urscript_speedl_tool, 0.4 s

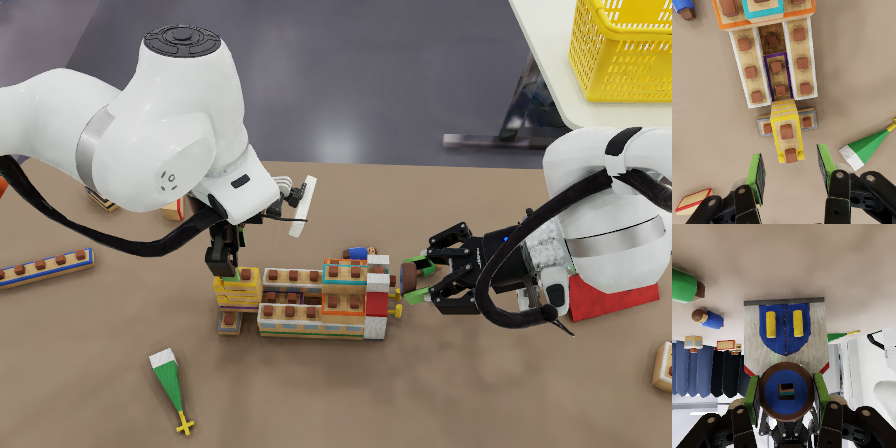R 111 679 437, -86 50 4, -5 0 -100, 51. L -143 635 448, 0 100 0, -4 0 -100, 52. Camera 778, 0 78 62, 100 0 0

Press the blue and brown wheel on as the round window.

speedl(in_tool([0.000, 0.000, 0.000, 0.00, 0.00, 0.00]), a=5) # right
rq_move(221) # right
speedl(in_tool([-0.001, -0.001, 0.015, 0.00, 0.00, 0.00]), a=5) # left
rq_move(104) # left
